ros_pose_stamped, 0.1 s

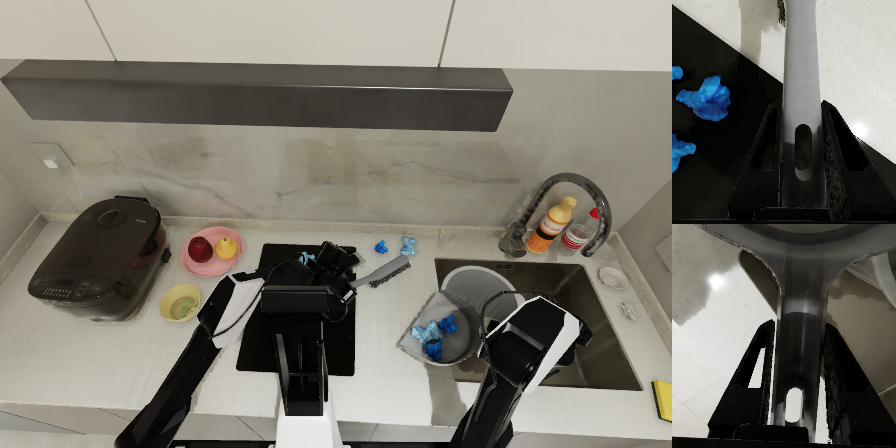R 198 -448 141, 24 21 -95, 77 -63 6, 26. L 401 -100 115, 33 -51 -79, -84 -54 1, 21. Camera -80 -65 989, 63 1 -77, 1 -100 0
right_pose: {position: {x: 0.1982, y: -0.4476, z: 0.1412}, orientation: {x: -0.890, y: -0.427, z: -0.155, w: 0.043}}
right_gripper: {position: 0.0264}
left_pose: {position: {x: 0.4010, y: -0.0996, z: 0.1154}, orientation: {x: 0.832, y: -0.452, z: 0.280, w: 0.156}}
left_gripper: {position: 0.0212}

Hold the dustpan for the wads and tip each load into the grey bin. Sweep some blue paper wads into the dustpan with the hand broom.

right_pose: {position: {x: 0.2086, y: -0.4868, z: 0.1434}, orientation: {x: -0.895, y: -0.421, z: -0.142, w: 0.033}}
right_gripper: {position: 0.0000}
left_pose: {position: {x: 0.4061, y: -0.1017, z: 0.0868}, orientation: {x: 0.834, y: -0.452, z: 0.276, w: 0.153}}
left_gripper: {position: 0.0000}
